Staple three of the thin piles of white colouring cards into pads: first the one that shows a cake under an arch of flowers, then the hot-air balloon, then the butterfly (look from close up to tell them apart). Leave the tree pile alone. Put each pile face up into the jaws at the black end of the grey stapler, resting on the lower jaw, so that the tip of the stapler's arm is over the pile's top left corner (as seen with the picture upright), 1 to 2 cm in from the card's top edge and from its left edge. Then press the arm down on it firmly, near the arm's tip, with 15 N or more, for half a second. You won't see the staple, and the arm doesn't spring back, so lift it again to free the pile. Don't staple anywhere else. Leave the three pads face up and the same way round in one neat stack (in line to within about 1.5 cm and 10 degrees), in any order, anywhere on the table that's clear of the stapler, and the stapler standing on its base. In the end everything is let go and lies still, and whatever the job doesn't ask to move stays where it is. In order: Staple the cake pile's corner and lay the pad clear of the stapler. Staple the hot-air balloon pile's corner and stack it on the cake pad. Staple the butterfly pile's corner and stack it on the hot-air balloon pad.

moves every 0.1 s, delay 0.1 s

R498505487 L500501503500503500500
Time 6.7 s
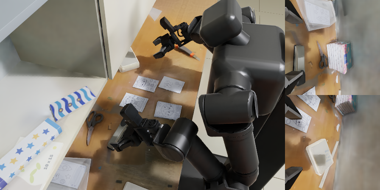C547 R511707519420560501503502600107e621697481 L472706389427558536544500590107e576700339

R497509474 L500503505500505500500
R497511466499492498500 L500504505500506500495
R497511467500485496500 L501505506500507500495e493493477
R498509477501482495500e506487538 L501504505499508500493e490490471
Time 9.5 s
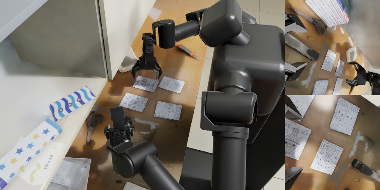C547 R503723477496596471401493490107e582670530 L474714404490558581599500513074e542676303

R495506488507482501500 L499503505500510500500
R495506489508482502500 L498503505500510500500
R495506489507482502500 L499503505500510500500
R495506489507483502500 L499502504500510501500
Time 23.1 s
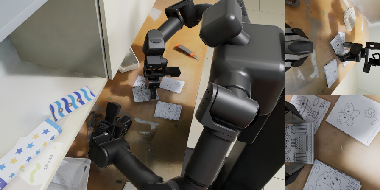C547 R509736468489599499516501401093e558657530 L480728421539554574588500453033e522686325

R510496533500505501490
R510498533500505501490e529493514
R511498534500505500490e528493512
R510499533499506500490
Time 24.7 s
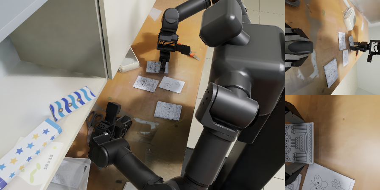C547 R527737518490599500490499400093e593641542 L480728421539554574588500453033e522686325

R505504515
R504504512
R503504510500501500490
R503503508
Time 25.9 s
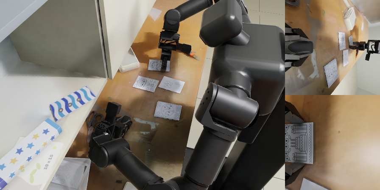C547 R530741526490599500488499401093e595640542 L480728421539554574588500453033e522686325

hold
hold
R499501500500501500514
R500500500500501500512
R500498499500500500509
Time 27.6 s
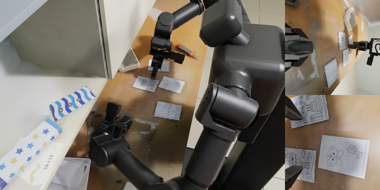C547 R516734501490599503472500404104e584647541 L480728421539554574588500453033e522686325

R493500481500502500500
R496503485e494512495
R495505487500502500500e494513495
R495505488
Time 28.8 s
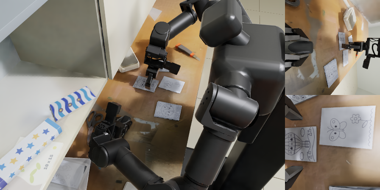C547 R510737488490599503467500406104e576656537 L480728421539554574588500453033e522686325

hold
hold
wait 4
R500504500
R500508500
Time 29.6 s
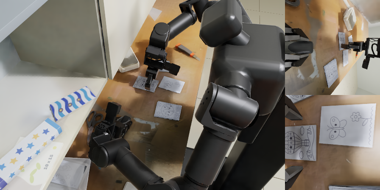C547 R510738488490599503467500406104e575657536 L480728421539554574588500453033e522686325

R501510500
R501510500500501500500
R500507500500501500495
R500505500500500500495
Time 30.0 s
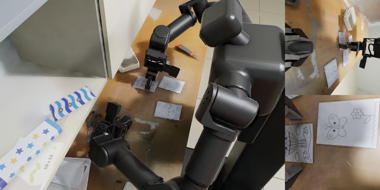C547 R510742488490599504466500406104e575658536 L480728421539554574588500453033e522686325

R500503500500500500493
R501501500500500500495
R500500500499500500493
R500500500500500500495
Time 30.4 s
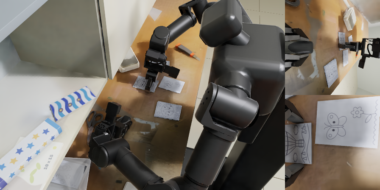C547 R510743488490599504466500406097e575658536 L480728421539554574588500453033e522686325

R500499500500500500491
R500500500500500500491
R500500500500500500486
R501499500500500500488
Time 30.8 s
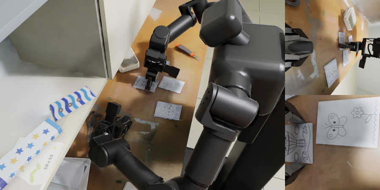C547 R510742488490599504466500406092e575658536 L480728421539554574588500453033e522686325

R501487500500500500490
R501475500500500500490
R497480500499500501490
R497492500
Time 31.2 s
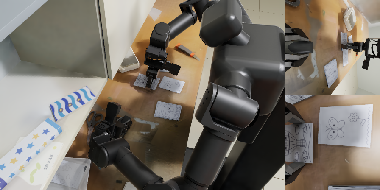C547 R511737488491599504466500406092e576656537 L480728421539554574588500453033e522686325

R499498500
R499498500
R499498500
R499498500
R499498500
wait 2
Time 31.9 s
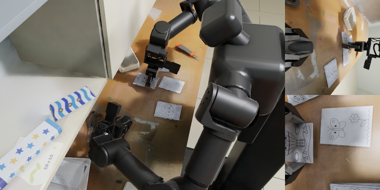C547 R510736488490599503466500406092e575656537 L480728421539554574588500453033e522686325

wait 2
R497499486
R493498473
R493495464495495499490
R494493464491491498490
R494495479494494499490
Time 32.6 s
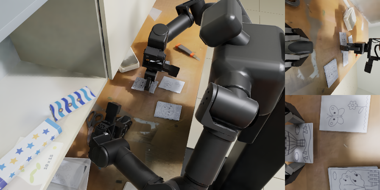C547 R508734477491600498470495405092e570659534 L480728421539554574588500453033e522686325

R493495481494492500490
R493494474490488500490
R491497470493484502490
R491501472497483503490
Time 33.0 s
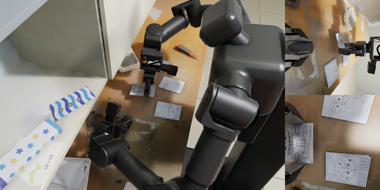C547 R505732466492599485486484402092e564660531 L480728421539554574588500453033e522686325

R494505472501482503490
R495507476505483503490
R497509477508483503490e475511477
R496511480509483503490e476511475
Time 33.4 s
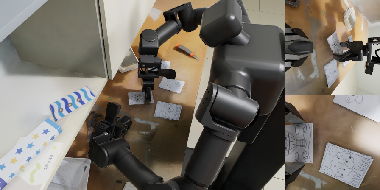C547 R503733456491599486512487402092e554663524 L480728421539554574588500453033e522686325

R496511476508486502490
R495510477507489502490
R496508481505492501490
R495506486503496500490
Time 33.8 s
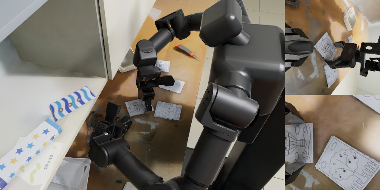C547 R501737446490599495531498405092e544666515 L480728421539554574588500453033e522686325

R494505488
R494504491
R495503492
R496503494
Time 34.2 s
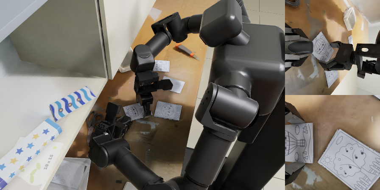C547 R499738442490599496533499406092e540667510 L480728421539554574588500453033e522686325

R497503495
R497503496
R497502495
R498502496
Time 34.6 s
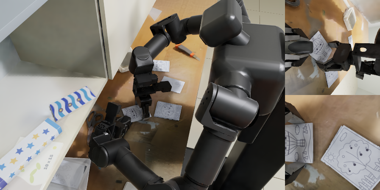C547 R497739439490599496533499406092e539667507 L480728421539554574588500453033e522686325

R498502496
R498502498
R499502499
hold
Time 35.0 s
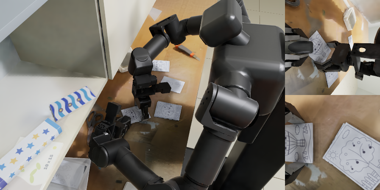C547 R497739438490599496533499406092e538667506 L480728421539554574588500453033e522686325

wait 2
R500503501 L500504501497500502490
R499504501 L501508501494500504490
R500503501 L501509501493501504490
R501502501 L501509501493501503490
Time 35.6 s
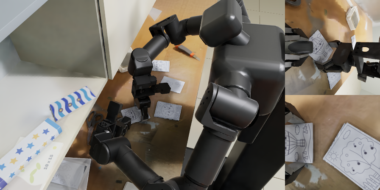C547 R496740438490599496533500405092e538667506 L480730421537559571588501453033e522686325

L501509499495500501490
L502509497
L503511496497499499490
L503511496497499499490
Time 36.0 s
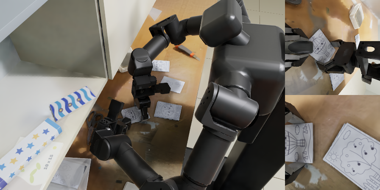C547 R496740438490599496533500405092e538667506 L480731421537563568588500453033e521686325

L503513495497499499490
L504515494497499498490
L504516493496499498490
L504518493496499498490
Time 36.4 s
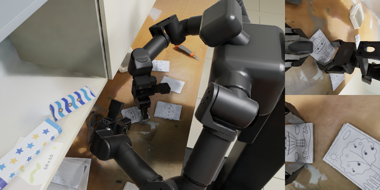C547 R496740438490599496533500405092e538667506 L480731421537563569588500453033e521686325

L505518493495499498490
L505519492495499498490
L505519492495499498490
L505519492495499498490
L505519492495499498490
L505519492495499498490
L505519492495499498490
L505519492495499498490
L505519492495499498490
L505519492495499498490
L505519492495499498490
L505519492495499498490
L502509497498499499490
L500498501500500501490
L500496500502500500490
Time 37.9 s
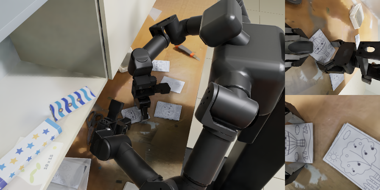C547 R496740438490599496533500405092e538667506 L480731421537563568588500453033e521686325

L500495499504500498490
L500493499505500497490
L500492499506500497490
R506498511 L499493499505500498490
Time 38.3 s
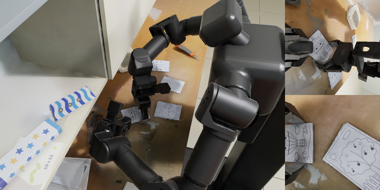C547 R496740438490599496533500406092e539667507 L480729421538558572588500453033e522686325

R512496523 L499496499503499498490
R512494531500504501490 L500498499
R511493532500507501490
R511493533500507501490
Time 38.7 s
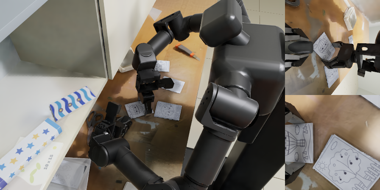C547 R502739448490599497530500405092e545666514 L480728421539555574588500453033e522686325

R510492532500507501490
R509492533500508501490
R509493533500509501490
R509493533500509501490
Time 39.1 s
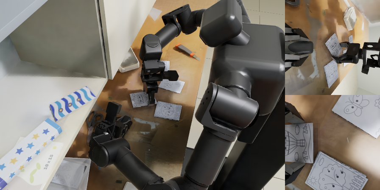C547 R507737462490599498519500402092e555663525 L480728421539555574588500453033e522686325

R510493533500508501490
R509493532500507501490
R509495533500507501490
R509495534500507501490
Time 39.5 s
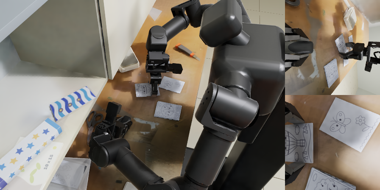C547 R512735475489599499509500400092e566659533 L480728421539555574588500453033e522686325

R509495534500507501490
R508496534500506501490e527490511
R509498535501505501490e526490509
R509498534501506501490
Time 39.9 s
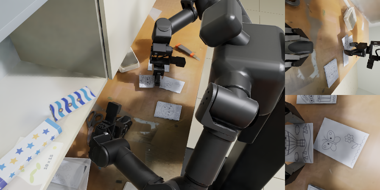C547 R517734489489599499500499400092e578654538 L480728421539555574588500453033e522686325

R509499534501505501490
R509500535500504500490
R509500535500504500490
R508500537501504501490
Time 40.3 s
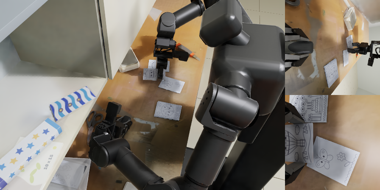C547 R522735502489599500494499400092e587648541 L480728421539555574588500453033e522686325

R509501536501504500490
R509502535501504500490
R504501522
R503502518
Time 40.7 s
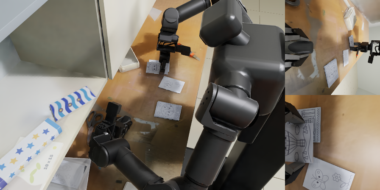C547 R527736515490599500489499401092e593643542 L480728421539555574588500453033e522686325

R502503518
R503503520501502500490
R502502516
R501502513
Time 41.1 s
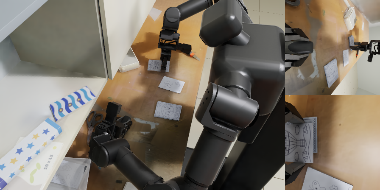C547 R529737522490600500488499401092e595641542 L480728421539555574588500453033e522686325

R501502511
R500501508
R500500507
R499502504
